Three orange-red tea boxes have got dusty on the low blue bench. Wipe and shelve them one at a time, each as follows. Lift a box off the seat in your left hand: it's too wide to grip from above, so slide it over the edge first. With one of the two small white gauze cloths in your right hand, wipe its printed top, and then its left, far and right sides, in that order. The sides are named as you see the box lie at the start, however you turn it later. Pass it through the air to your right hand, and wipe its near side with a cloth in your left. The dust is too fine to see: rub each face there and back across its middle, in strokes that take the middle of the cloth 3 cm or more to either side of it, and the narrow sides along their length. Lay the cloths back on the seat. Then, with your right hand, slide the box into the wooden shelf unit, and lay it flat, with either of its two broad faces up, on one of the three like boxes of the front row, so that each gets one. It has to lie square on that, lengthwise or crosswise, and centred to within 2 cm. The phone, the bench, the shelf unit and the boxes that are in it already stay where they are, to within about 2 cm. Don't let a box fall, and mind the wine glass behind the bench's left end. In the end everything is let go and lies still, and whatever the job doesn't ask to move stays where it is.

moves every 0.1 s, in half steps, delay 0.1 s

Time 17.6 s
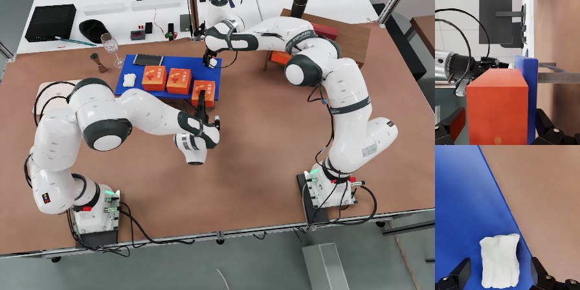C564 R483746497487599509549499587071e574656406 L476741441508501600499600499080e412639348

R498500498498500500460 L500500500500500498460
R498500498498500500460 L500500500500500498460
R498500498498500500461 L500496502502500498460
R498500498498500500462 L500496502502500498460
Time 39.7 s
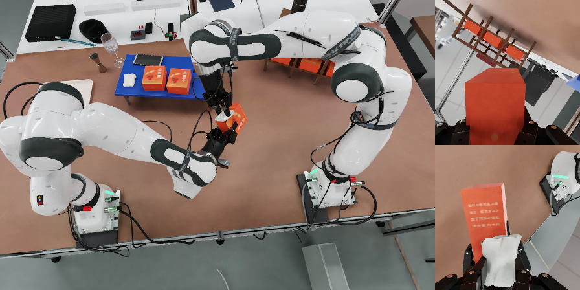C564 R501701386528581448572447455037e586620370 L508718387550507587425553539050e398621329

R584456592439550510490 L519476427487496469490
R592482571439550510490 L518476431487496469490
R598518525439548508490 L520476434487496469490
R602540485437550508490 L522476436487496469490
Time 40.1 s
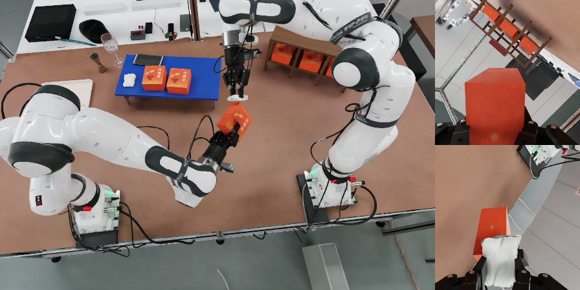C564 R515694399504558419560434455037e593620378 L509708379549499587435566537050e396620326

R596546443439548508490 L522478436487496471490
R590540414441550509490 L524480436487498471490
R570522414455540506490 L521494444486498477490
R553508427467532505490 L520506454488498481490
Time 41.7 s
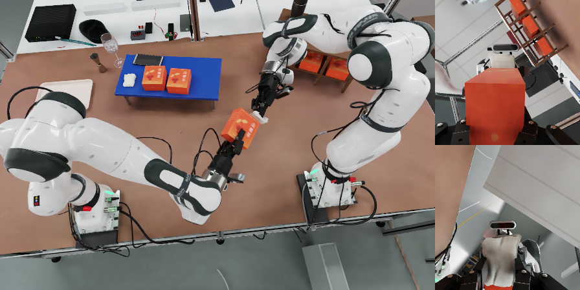C564 R532704381466513407548417471037e604615374 L514700367546494589452582531050e397621322

R486502475508498501490 L498492504
R490500481506498501490 L496492504
R493500487506498503490 L496492504
R493498489506498503490 L495492506
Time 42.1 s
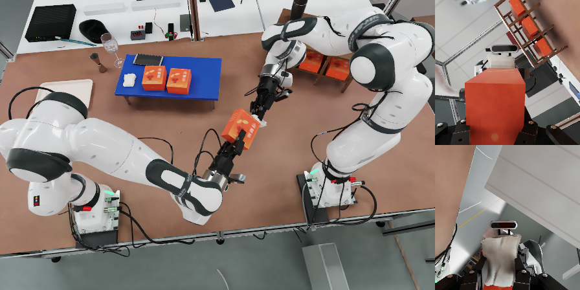C564 R530704378466514407548418470037e604614372 L514700366546494589452582530050e398621322

R493498489 L495492506
R495498489 L495492506
R495498489 L495492506
R495498489 L495492506
R495498491 L495492506
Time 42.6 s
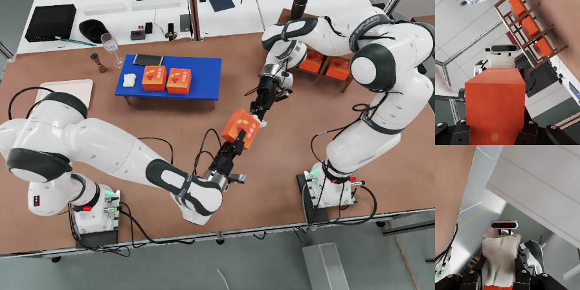C564 R530704378465514407548418469037e604614371 L514700366546494589452582530050e398621322

R495500491 L495494506
R495502491 L495496506
R495502491 L495496506
R495502491 L495496506
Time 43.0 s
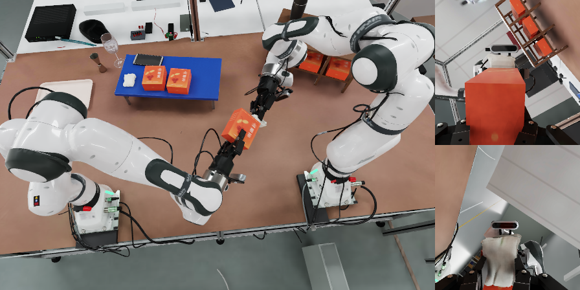C564 R530704378465515407549418468037e604614370 L514700367545494589452583530050e398621322

R486496495 L495496506
R478490500 L495496506
R455472510 L495496506
R432454522 L496496504
R411438530
R400428535498494498490
R402430535496494498490 L502506500
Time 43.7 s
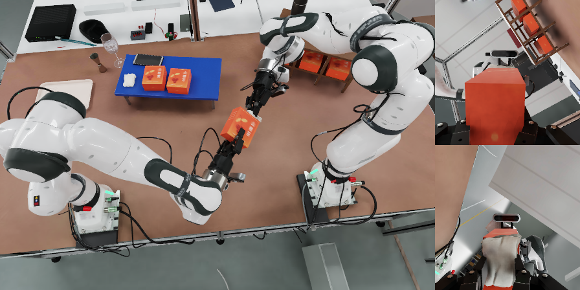C564 R524699381464517408549420466037e604614370 L513698367544493589453583530050e397621322

R409436532494494497490 L502510500
R432456524492492497490 L504510500
R450470517490492499490 L504512498
R467482513490494499490 L504512498
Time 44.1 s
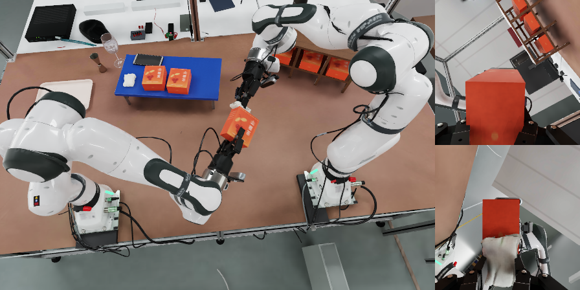C564 R514691385465520409548420464037e602614371 L513698367544492589453583530050e397621322

R475488510490494499490 L504512498
R481490508490496499490 L504512498
R483490506490496499490 L504512498
R483490506492496499490 L504512498
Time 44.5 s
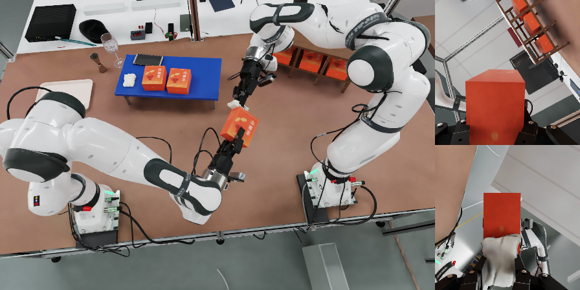C564 R512690386465519408549420465037e601615372 L513698367544492589453583530050e397621322

R483490506492494499490 L504512498
R483490506492494499490 L504512498
R483490506492494499490 L504512498
R492498501492494497490 L504512498
R500504498492492497490 L504512498
R523522486494490495490 L504512498
R547540474494488495490 L504512498
R571558466496488496490 L504510500
R590570460496488496490 L499504506
R604576457498490496490 L495496512
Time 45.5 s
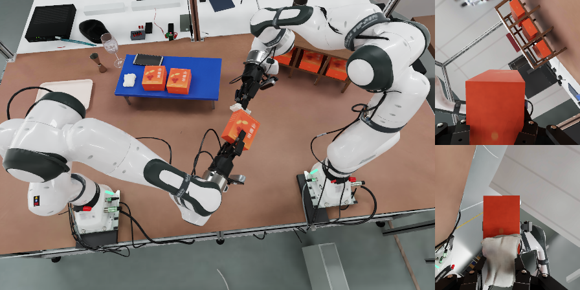C564 R516694383466517408549419467037e602615372 L514700365546495588452583529050e397621322

R609576454500492496490 L495490516506498501490
R596564459500492498490 L495488516506498499490
R580550465502494498490 L495488516506498499490
R556534477504492496490 L495488516506498499490
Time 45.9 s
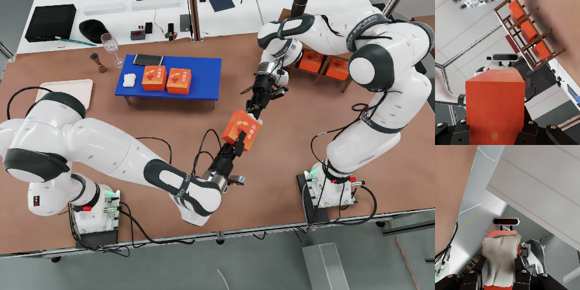C564 R527703379467515407549418469037e603615372 L514701365547496588452583529050e397621322

R540522484506492497490 L495488516506498499490
R529514489506492497490 L495488516506498499490
R527512490506490497490 L495488516506498499490
R527512490504490496490 L495488516506498499490
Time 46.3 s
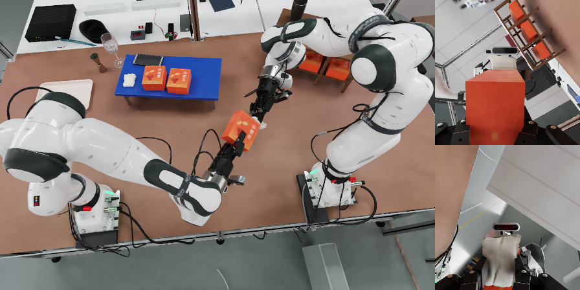C564 R530705377466515407549419469037e604614371 L514701365547496588452583529050e397621322

R525512490504490496490 L495488516506498499490
R525512490502490496490 L495488516506498499490
R525512490502490496490 L495488516506498499490
R525510490502490496490 L495488516506498499490
R525510490502490496490 L495488514506498499490
R530510501502490496490 L495488514506498499490
R535508511502490496490 L495488514506498499490
R539506532504490498490 L493490515506498499490
R544502550506490499490 L491492515504498496490
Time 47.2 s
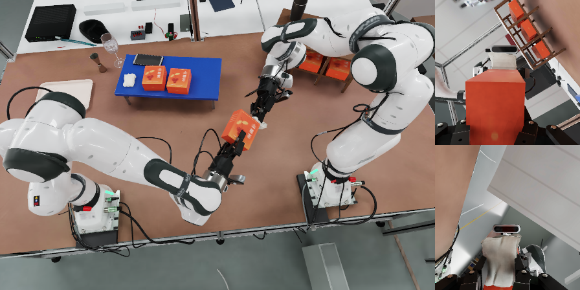C564 R531706378467517407548419468037e604614371 L514700366546495589452583529050e397621322

R520494568520488502490 L478506520492498483490
R496486582532484505490 L466522521481500468490
R463474593551482509490 L445538529466500451490
R440470601567478510490 L429548534457500440490
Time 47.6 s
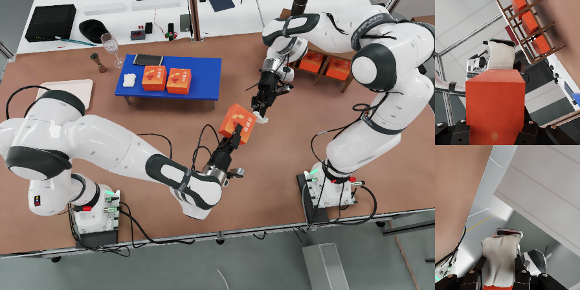C564 R532705385468525409551423461037e605614370 L511701373542494590460588524050e397620324

R421464589577476511490 L418552537452500433490
R415458576581476512490 L414552538448500433490
R412458558581478512490 L414550538446500431490
R413460548581478512490 L414548538446500431490
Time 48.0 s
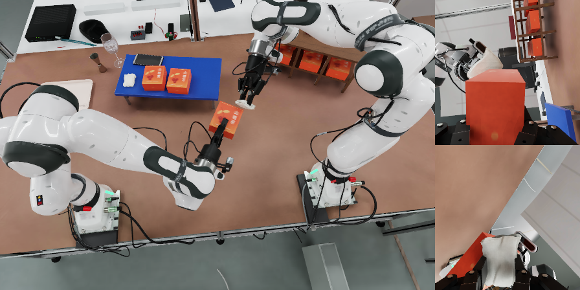C564 R518699396472554421560445442037e604613365 L499709383539500592493600503050e394619326

R412472536579480511490 L414546536446500429490
R409484526579480511490 L416546534446500429490
R402504517579480511490 L418544535446502429490
R399522511577482511490 L418544537448502429490
